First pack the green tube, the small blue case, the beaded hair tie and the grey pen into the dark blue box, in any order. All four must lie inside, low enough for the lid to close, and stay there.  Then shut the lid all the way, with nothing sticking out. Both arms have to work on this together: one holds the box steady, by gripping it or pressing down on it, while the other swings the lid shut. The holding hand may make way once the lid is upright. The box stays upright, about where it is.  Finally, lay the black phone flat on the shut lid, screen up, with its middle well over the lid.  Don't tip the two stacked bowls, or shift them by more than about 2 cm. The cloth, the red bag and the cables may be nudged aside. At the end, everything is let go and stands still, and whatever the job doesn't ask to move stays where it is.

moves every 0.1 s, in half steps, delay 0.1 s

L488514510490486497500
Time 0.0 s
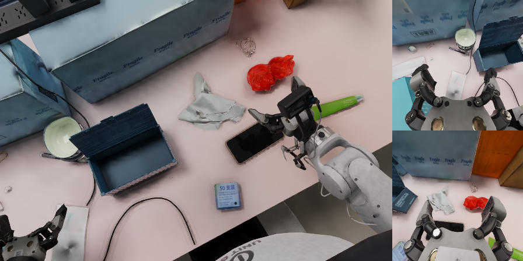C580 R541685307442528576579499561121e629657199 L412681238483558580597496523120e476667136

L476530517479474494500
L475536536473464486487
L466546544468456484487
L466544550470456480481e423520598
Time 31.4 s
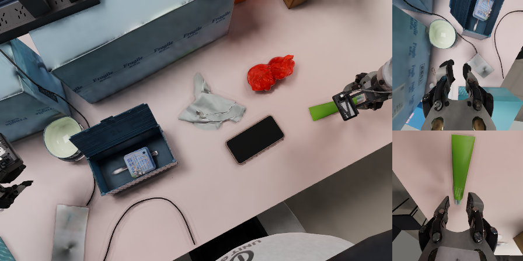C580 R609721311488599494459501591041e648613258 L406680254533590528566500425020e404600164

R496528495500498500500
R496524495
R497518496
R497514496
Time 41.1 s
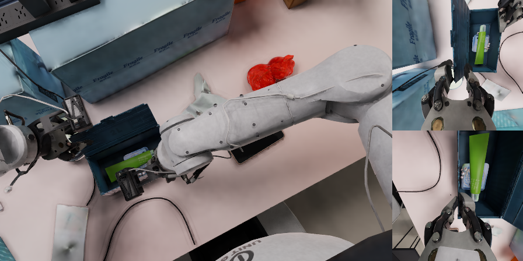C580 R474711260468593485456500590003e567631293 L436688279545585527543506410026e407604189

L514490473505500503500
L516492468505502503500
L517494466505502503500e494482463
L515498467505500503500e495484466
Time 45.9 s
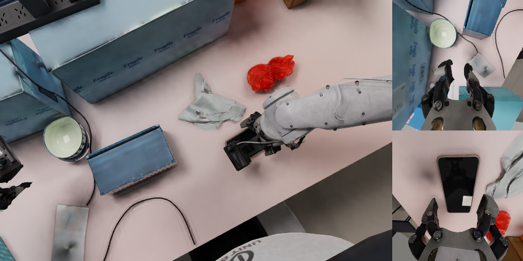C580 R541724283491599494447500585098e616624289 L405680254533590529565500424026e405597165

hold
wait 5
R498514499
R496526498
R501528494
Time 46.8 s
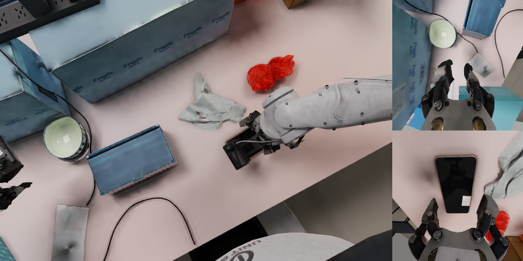C580 R541725284490599495447499585098e616624289 L405680254534590529565500424026e405597165

R503524490
R504514493499500497460
R504508493499500497460
R503504495498500499471
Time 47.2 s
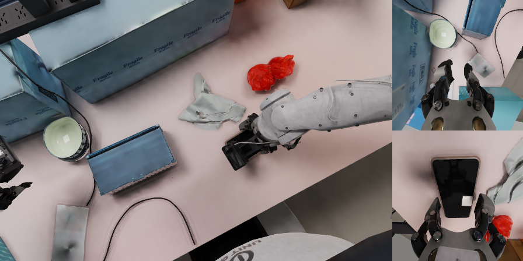C580 R541729284491599495447499585081e614625289 L405680254534590529565500424026e405597165

R503504495498500499480
R503504495498500499480
R503504495498500499480
R503504495
R503504495
R503504495
R503504495
R503504495
R503504495
R503504495
R503504495
R503504495
R496476494497502501490
R488446494
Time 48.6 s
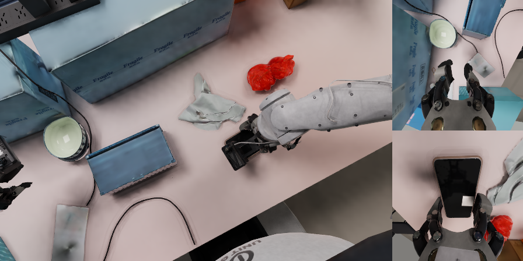C580 R541728283491599494447500585076e613625290 L405680254534590529565500424026e405597165

R440418494499504506490
R403408488499504511490
R377414482501502512490
R370424481501502507490e412508527
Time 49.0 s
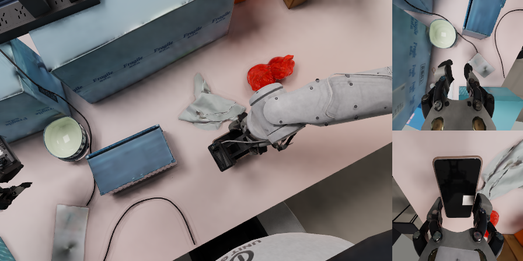C580 R528713280488599492450501587076e608622292 L405680254534590529565500424026e405597165

R366438476500502504490e392514523
R362450472499504506490
R361464469499502502490
R358470470501502498490
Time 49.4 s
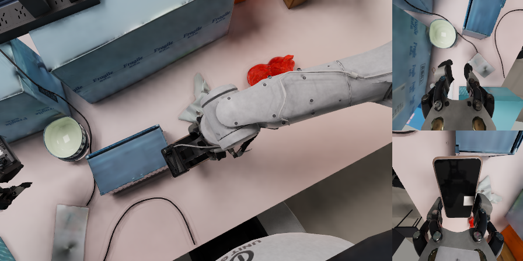C580 R501702276485599492453499588076e586624296 L405680254534590529565500424026e405597165

R356482469
R356490469502502496490
R367500470501504494490
R374506469501504494490
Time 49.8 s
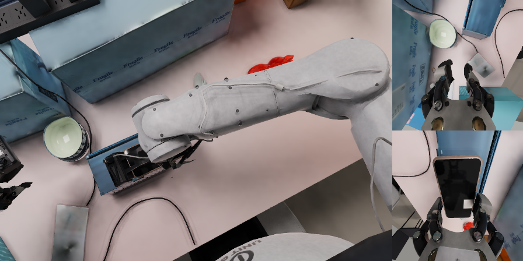C580 R472699270487599494455499589076e557624291 L405680254534590529565500424026e405597165

R419514479501504494490e405486445
R456520484501504494490e443484462
R485512503
R496502500
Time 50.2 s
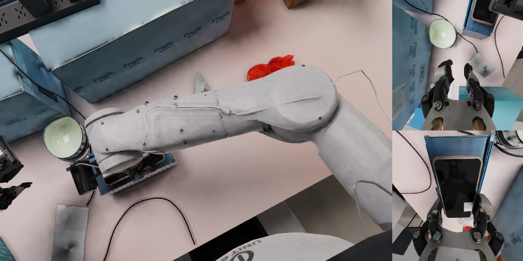C580 R458702266491599495457501590076e540623281 L405680254534590529565500424026e405597165

hold
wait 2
R498506499
R498512499
R501518498
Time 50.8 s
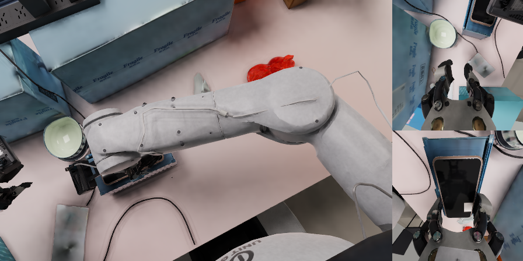C580 R457703267491599495457500590076e539623281 L405680254534590529565500424026e405597165

R502520496
R501514498500498500526e496492500
R499506497500498500526e496486500
R502502501501498498519
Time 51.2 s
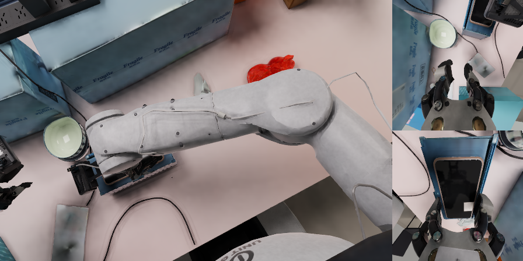C580 R457705266491599495457501590089e538623280 L405680254534590529565500424026e405597165

hold
hold
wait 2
R503482499499502502500
R504464500498502504500
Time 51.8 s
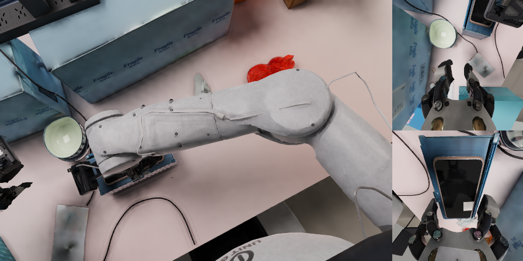C580 R457705266491599495457501590100e539622281 L405680254534590529565500424026e405597165

R531454509497506510500
R562452516494512515500
R591446524492514520500
R607440523491514522500
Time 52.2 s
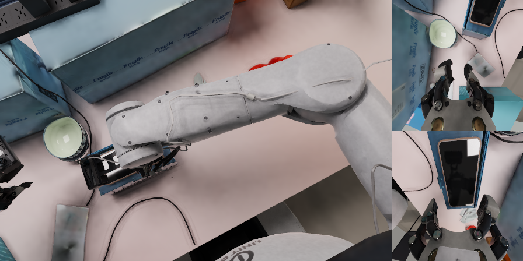C580 R466696268483598493463500593100e551618289 L405680254534590529565500424026e405597165

R591450520494510517500
R567462514495508513500
R532480507498504508500
R509492505
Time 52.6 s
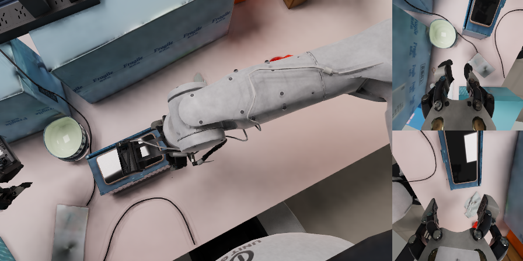C580 R483688272472595490469501595100e575616297 L405680254534590529565500424026e405597165

R498496499
hold
hold
hold
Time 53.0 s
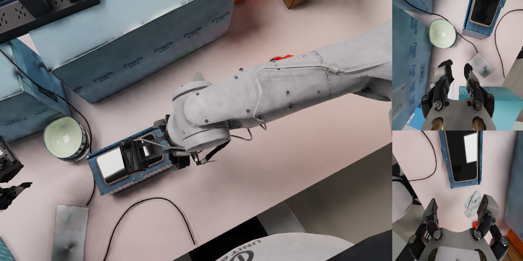C580 R483688272471595490469501595100e576615298 L405680254534590529565500424026e405597165

hold
hold
hold
hold
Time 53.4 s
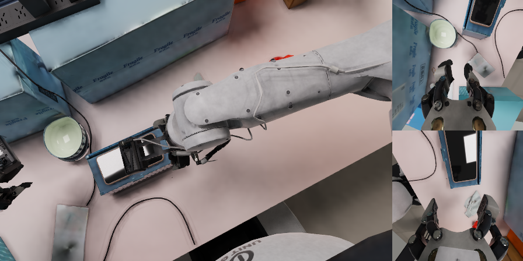C580 R483687272471595490470500595100e577615298 L405680254534590529565500424026e405597165

hold
hold
hold
hold
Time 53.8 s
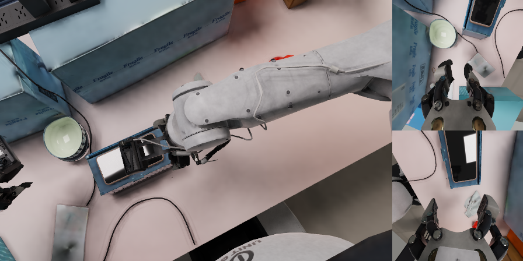C580 R483687272471595490470500595100e577615298 L405680254534590529565500424026e405597165

hold
hold
hold
hold
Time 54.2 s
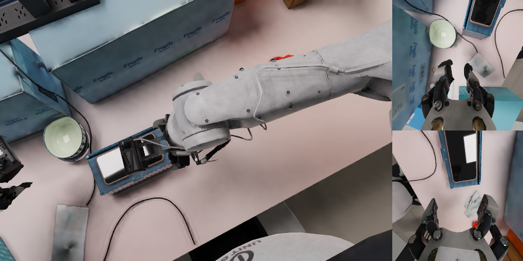C580 R483687272471595490470500595100e577615298 L405680254534590529565500424026e405597165

done
